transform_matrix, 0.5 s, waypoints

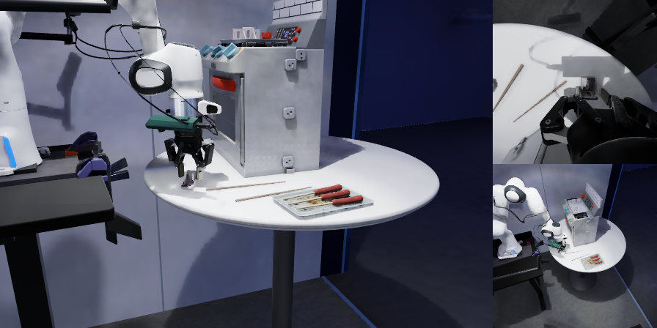R 422 -126 31, 0 1 -100, -66 76 1, 55. Camera 134 -1094 367, 41 86 -29, 90 -43 0
matrix: -0.755 -0.655 -0.002 0.422 -0.655 0.755 0.006 -0.126 -0.002 0.006 -1.000 0.031; gripper: 0.055

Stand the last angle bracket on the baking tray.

matrix: -0.745 -0.667 0.006 0.424 -0.667 0.745 0.001 -0.129 -0.005 -0.004 -1.000 0.021
